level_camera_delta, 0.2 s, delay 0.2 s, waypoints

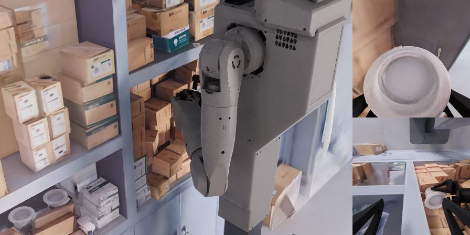R 289 783 1890, -3 100 -3, -69 -4 -73, 90. L 115 962 1899, 43 35 83, 89 0 -46, 76. Camera 1284, 0 49 87, 100 0 0

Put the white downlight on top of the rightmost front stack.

R500500500500500500499 L499511499499499500460
